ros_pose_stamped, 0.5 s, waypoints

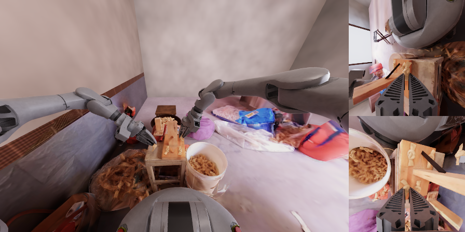R 583 -33 508, 11 36 -92, -6 93 36, 13. L 472 141 557, 0 -67 -74, 0 74 -67, 13. Base. Camera 36 22 999, 86 -1 -51, -1 -100 0
right_pose: {position: {x: 0.5828, y: -0.0333, z: 0.5085}, orientation: {x: -0.021, y: 0.981, z: 0.185, w: 0.059}}
right_gripper: {position: 0.0135}
left_pose: {position: {x: 0.4722, y: 0.1407, z: 0.5573}, orientation: {x: -0.001, y: -0.933, z: 0.360, w: 0.001}}
left_gripper: {position: 0.0132}
base: {forward: 0.0000, left: 0.0000, turn_left: 0.000}

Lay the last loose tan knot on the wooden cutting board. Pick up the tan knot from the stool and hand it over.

right_pose: {position: {x: 0.5823, y: -0.0306, z: 0.5099}, orientation: {x: -0.022, y: 0.980, z: 0.187, w: 0.060}}
right_gripper: {position: 0.0000}
left_pose: {position: {x: 0.4730, y: 0.1409, z: 0.5571}, orientation: {x: -0.002, y: -0.932, z: 0.361, w: -0.001}}
left_gripper: {position: 0.0054}
